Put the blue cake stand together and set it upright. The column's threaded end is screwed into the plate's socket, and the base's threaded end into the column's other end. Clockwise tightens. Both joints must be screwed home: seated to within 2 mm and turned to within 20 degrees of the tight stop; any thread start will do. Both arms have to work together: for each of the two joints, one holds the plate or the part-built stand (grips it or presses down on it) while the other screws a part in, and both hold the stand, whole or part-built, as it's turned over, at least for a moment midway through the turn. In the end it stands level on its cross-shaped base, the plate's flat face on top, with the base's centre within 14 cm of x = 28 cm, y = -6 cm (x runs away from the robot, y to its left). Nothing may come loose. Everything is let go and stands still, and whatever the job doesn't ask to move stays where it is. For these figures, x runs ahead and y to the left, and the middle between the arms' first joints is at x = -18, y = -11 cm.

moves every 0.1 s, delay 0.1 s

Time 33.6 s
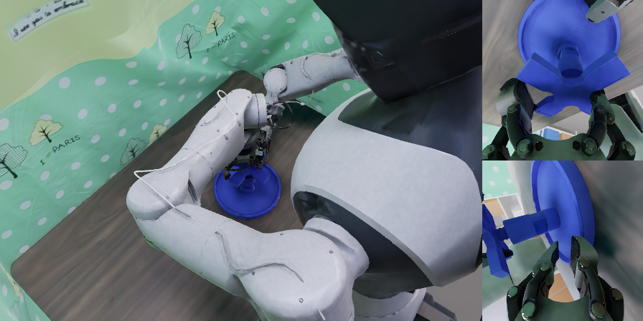C556 R508746413471554421517584551016e582663439 L500729394499600498599501512082e466648325

R502505499 L501504499e500493504
R502505499 L501502500e499492504
R503504499
R504504499
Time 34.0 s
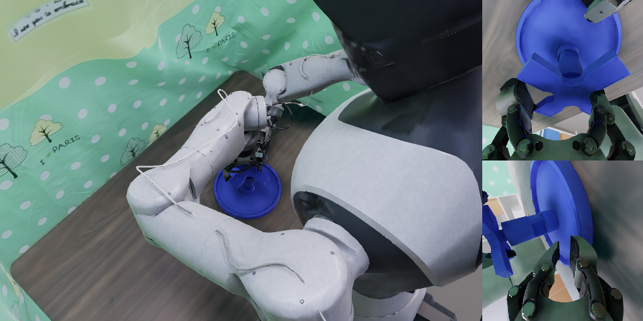C556 R508747413471553420516585551014e581663438 L500731394499600498599501512082e466647326

R504504500
R504504500
R504504500
R504504500
R504504500
R504504500
R504504500
R504504500
R504504500
R504504500 L500501500
R504505500 L500502500
R504505500 L500502500500508500490
R504505500 L500502501500516500490e500488507
R504505500 L500502503500528501490e502484511
R504505500 L500501505500538501490
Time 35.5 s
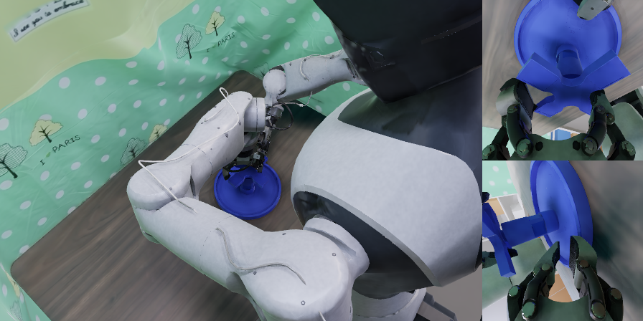C556 R508747413471553420516585551013e581663438 L500732394500600499600500494082e466644328

R504505500 L501501505500541501490
R504505500 L502502504500540501490
R504505500 L503502504500540501490
R504505500 L504502503500541500490
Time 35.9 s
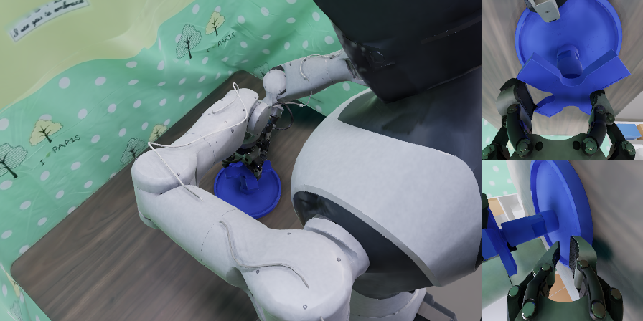C556 R508748413471553420516585551013e581664438 L500732396499600499584501445082e467640331

R504505500 L504502502500541500490
R504505500 L505501502500540501490
R504505500 L505501502500540501490
R504505499 L506501501500541500490e503499503
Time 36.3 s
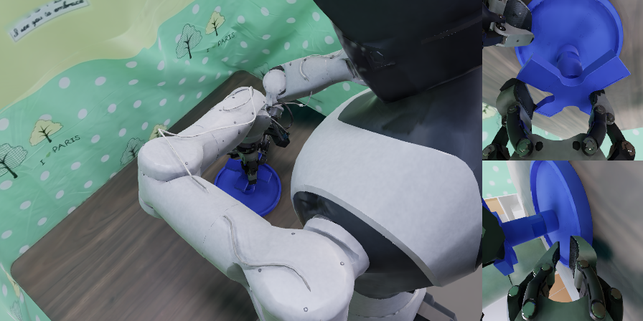C556 R508748413471553420516585551013e581663438 L502732398498600500530501404082e469636335

R504504500 L505501500500541500490e502501501
R504504500e498497502 L507502499500540500490
R504504500e498496502 L507501498500541500490
R504503500 L505501496500543501490
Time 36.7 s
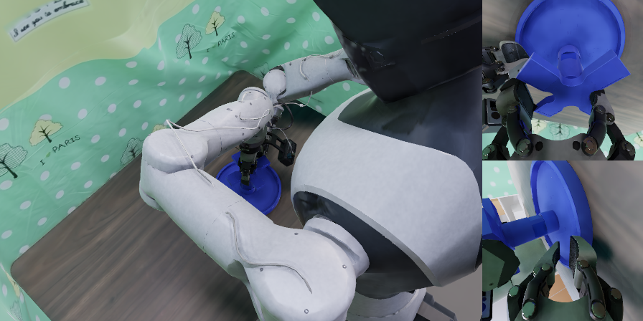C556 R507747413471553420516585550013e581663438 L503733398499600501479501402082e470633336

R504503499 L505501495500546501490e517464516
R504503499 L505501494499548500490e521462517
R504503500 L504500492499549501490e521467515
R504503500 L502500491499544502490
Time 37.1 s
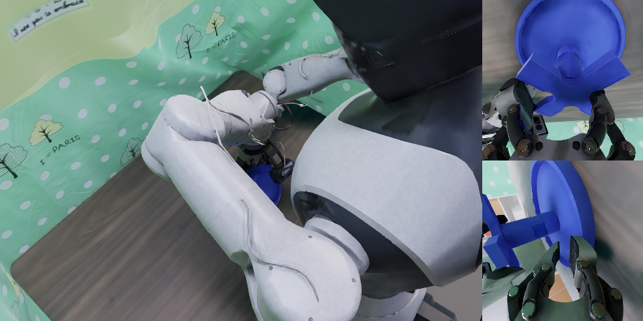C556 R508747412471553420516585551013e580662438 L505733398500600503427502432083e476620342

R503503501 L503501489499542501490
R502503501 L504501488498542500490
R502503501 L503501490498534500490e500498499
R503503501 L503501492498526501490e494504497
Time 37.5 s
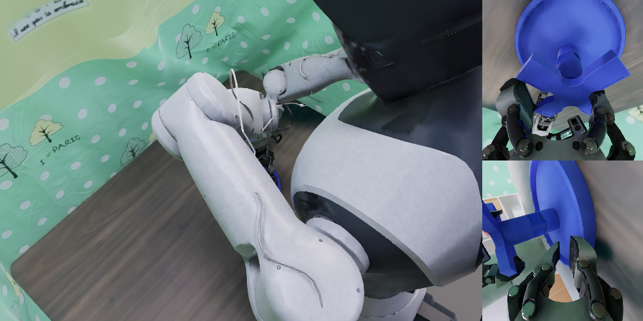C556 R508747412471553420516585550013e580662438 L506733396501600503401501488082e482611346

R500500500500500500500 L500500500500500500490
R500500500 L500500500500500500490
L500500500500505500490
L499500500500503500490
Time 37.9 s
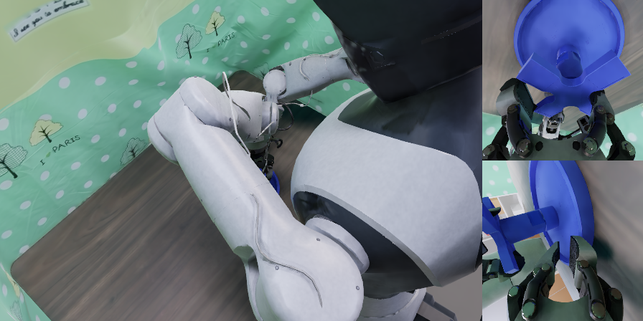C556 R508747412472553420516585550013e581662439 L505733395499600502400499506082e480613345

hold
hold
R501497501500500500536
R501494501500500500536
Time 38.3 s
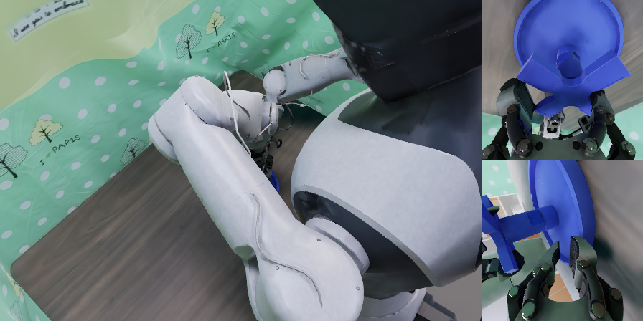C556 R508747412472553420516585550018e581662439 L505733395499600502400499507082e480612345

R504486509501500499526
R508481519502501498511 Le491508496
R507465525505500501500 Le490510495
R499452524506499505500
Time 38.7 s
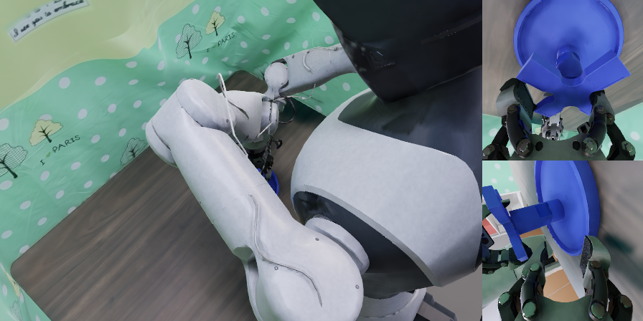C556 R510743414473554420517584551049e583659441 L505733395499600502400499508082e479613344

R492441522511498508500 L500496501
R489438520515498509500 L499491501
R483432514518496512500 L498484501502499500490e486498490
R481432512520496512500 L496479501503497499490e481496485
